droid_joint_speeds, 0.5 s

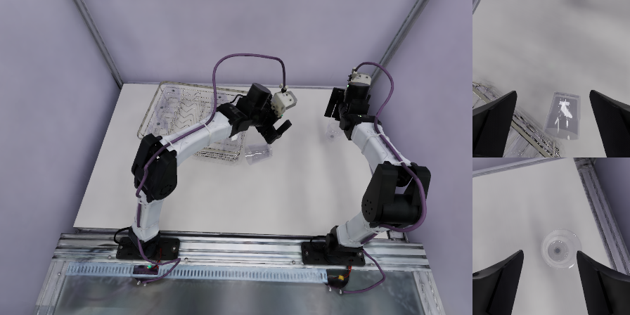R joints -3 92 68 -8 13 6, 464 -355 189, 83 -25 -50, -28 -96 2, 68. L joints -44 116 103 -22 9 16, 395 -104 186, 46 -68 -58, -87 -48 -13, 90. Camera -150 14 889, 50 1 -87, 3 -100 1

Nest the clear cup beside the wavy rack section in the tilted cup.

[0.00, 0.00, 0.00, 0.00, 0.00, 0.00, 0.24, -0.10, 0.29, 0.45, -0.56, -0.20, 0.22, 0.00]
